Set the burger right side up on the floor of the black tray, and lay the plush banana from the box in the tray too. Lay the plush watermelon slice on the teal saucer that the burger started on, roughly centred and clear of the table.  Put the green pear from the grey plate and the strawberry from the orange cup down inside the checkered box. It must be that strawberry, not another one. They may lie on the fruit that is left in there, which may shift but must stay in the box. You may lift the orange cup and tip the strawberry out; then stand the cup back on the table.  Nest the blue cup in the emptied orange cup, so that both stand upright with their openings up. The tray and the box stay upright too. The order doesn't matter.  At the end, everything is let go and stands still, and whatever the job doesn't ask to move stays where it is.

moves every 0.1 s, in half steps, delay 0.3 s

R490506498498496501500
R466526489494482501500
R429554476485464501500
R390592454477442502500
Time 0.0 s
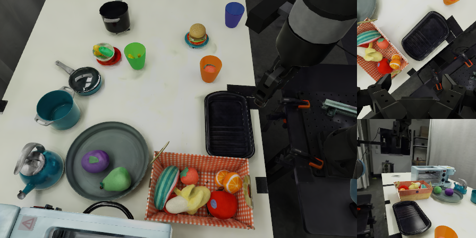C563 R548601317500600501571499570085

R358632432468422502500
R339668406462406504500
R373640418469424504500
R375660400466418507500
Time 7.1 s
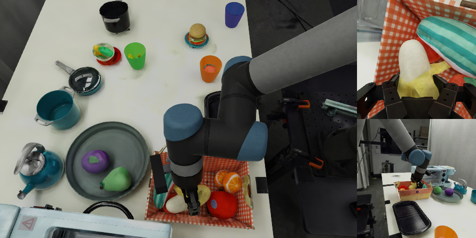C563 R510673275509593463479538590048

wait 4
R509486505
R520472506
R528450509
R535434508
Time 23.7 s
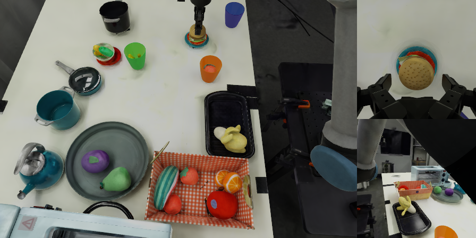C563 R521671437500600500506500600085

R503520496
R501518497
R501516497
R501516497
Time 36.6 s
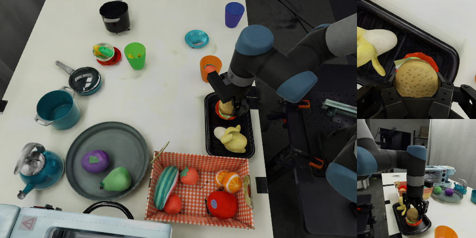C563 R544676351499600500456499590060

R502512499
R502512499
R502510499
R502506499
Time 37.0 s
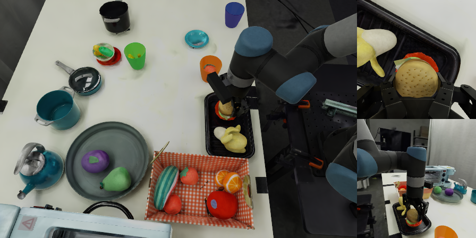C563 R544677351499600500456499590060

R502504499
R504504498
R502504499
hold
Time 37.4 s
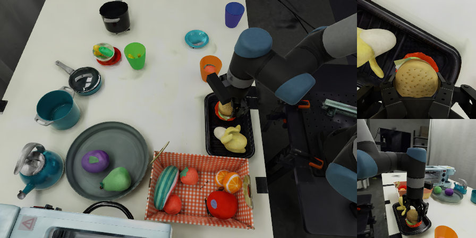C563 R544678351499600500456499590060

hold
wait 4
R500498500500500500516
R500498500500500500516
R500498500500500500516
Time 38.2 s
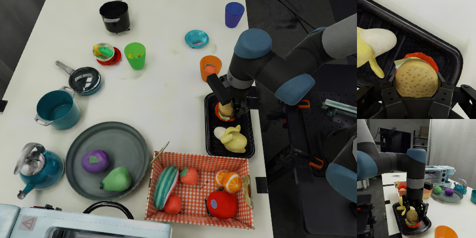C563 R544678351500600500456500590060

R500498500500500500516
R500498500500500500515
hold
hold
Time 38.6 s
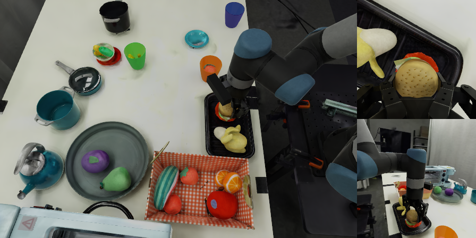C563 R544678351500600500456500590061

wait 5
R500484500
R500468500
R500444500
R500424500
R500422500
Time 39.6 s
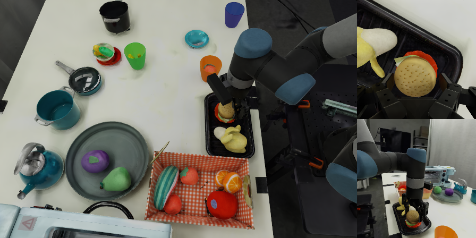C563 R544678351500600500456500590076

R500426500
R500446500
R498464501
R498480501
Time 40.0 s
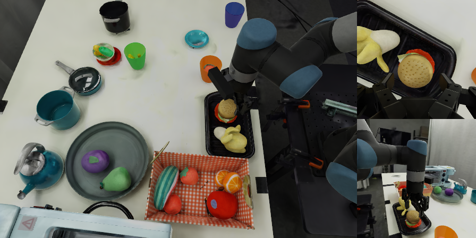C563 R544670351500600500456500590076

R498490501
R498496501
hold
hold
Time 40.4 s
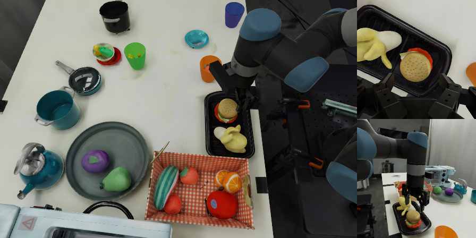C563 R544665351500600500456500590076

hold
R486500489500494504500
R453496460494480516500
R406488414489458532500
R362476362482434551500
R331460310477412568500
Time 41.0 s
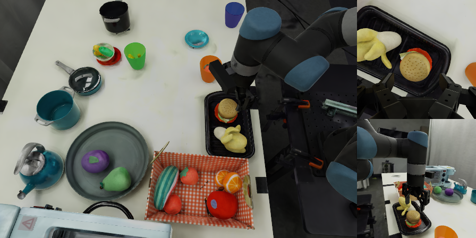C563 R544664351499600500455500589076

R362466337483426557500
R364452310481418562500
R379442300481418564500
R396436297481418562500
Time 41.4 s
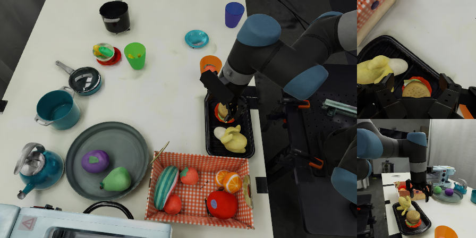C563 R529662337482598492436495577076

R420442325485432553500
R450460375488452536500
R474476422493470523500
R489490457496484511500
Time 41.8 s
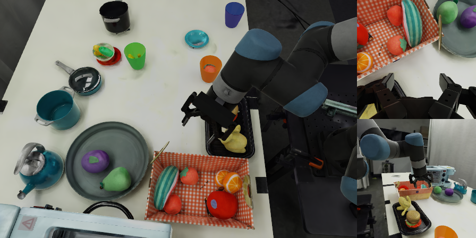C563 R513655315463589475417480553076

R498498477498492505500
R501502488
R503504492
R502504495
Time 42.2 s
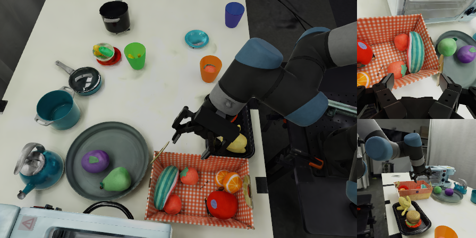C563 R508650303457583466413471540076

R503504496
hold
hold
hold
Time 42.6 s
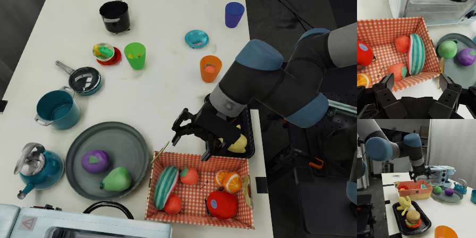C563 R508650302456583465413471539076

hold
hold
R495510498500500500483
R489520494500500500483
R484528490500500500483
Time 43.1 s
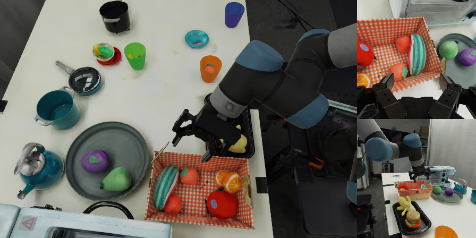C563 R509651302457583465413471539076

R483530488
R481532487500500500494
R481534487
R478536486
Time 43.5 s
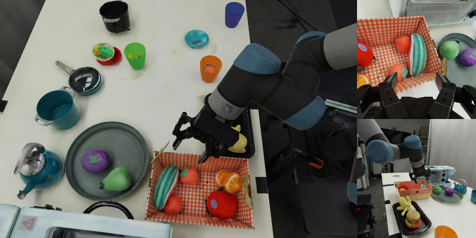C563 R508653301457583464413471539062

R475536485
R475538485
R478532486
R478532486
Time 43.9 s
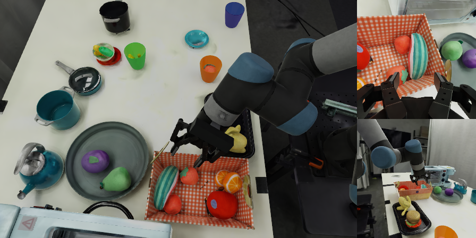C563 R506657299457583464413471539059

R478532486
R478532486
R477532489
R481526491
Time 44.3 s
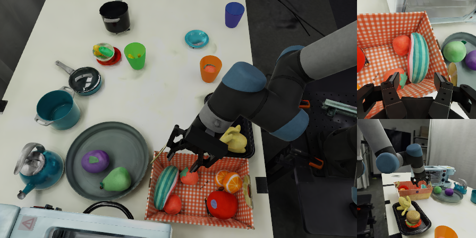C563 R503662297457583464413471539059

R482524491
R483522492
R483522492
R483520492
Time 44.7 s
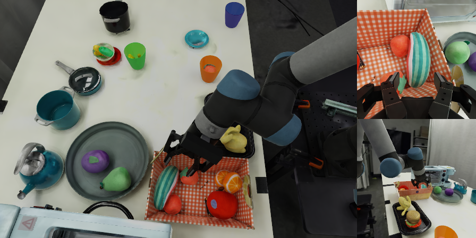C563 R501665296457583464413471539059

R486520493
R486518493
R487516495
R487514495
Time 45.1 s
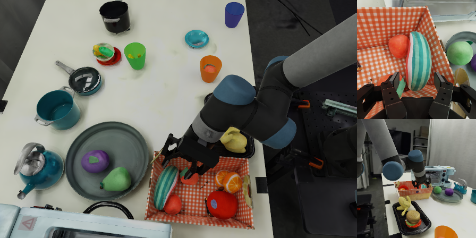C563 R500668295457583464413471539059

R489510496
R489508496
R490508498
R490508498
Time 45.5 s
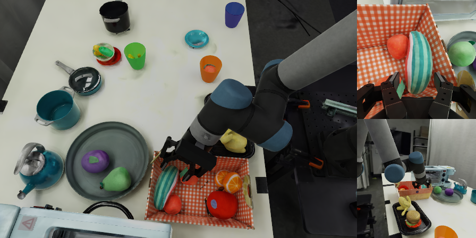C563 R499671294457583464413471539059

R492508497
R492506497
R493506499
R493506499
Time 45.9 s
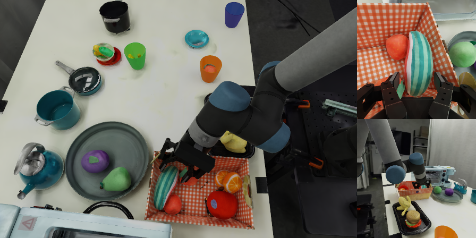C563 R498672293457583464413471539059

R493506499
R493506499
R493506499
R493506499
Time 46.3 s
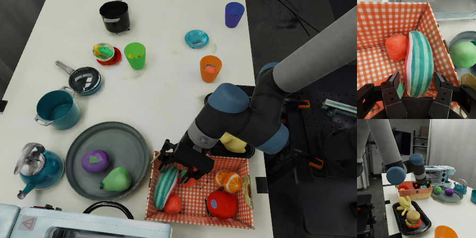C563 R498673293457583464413471539059

R493506499
R493506499
R493506499
R493506499
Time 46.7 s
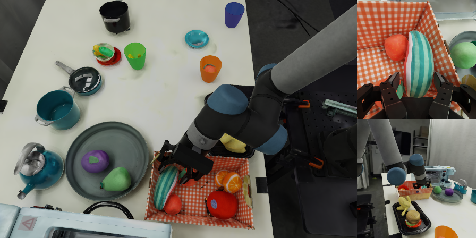C563 R497673292457583464413471539059

R493504499
R496504500
R496502502
hold
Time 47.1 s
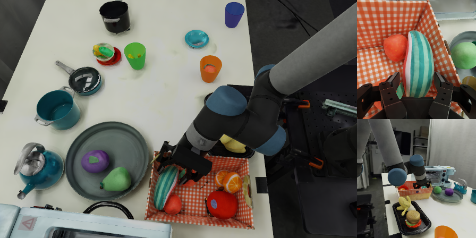C563 R496674292457583464413471539059

hold
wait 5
R500500500500500500460
R500500500500500500460
R500500500500500500460
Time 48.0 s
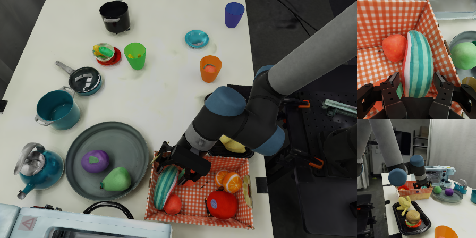C563 R496674292457583464413471539059

hold
R500500500500500500460
R500500500500500500460
R500498500500500500460
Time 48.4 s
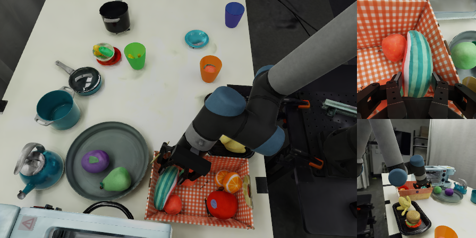C563 R496675292457583464413471539044

R500498500500500500460
hold
hold
hold
